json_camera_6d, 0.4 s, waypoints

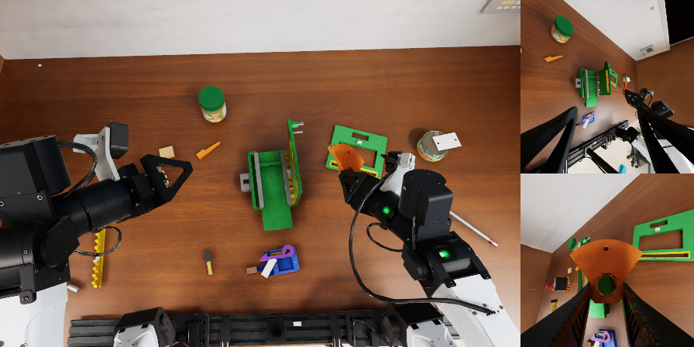R 187 11 659, -39 -47 79, 79 28 55, 40. L -137 4 500, 61 -31 73, 68 -27 -69, 76. Camera 785, -1 -36 -93
{"right": {"position": [0.187, 0.011, 0.659], "rotation": [0.476, -0.840, -0.260, 0.788, 0.277, 0.550], "gripper": 0.040}, "left": {"position": [-0.137, 0.004, 0.500], "rotation": [-0.408, -0.912, -0.044, 0.677, -0.269, -0.685], "gripper": 0.076}}

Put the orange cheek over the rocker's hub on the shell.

{"right": {"position": [0.132, 0.043, 0.568], "rotation": [0.499, -0.864, 0.065, 0.352, 0.271, 0.896], "gripper": 0.000}, "left": {"position": [-0.038, 0.043, 0.499], "rotation": [-0.392, -0.903, 0.174, 0.213, -0.273, -0.938], "gripper": 0.058}}
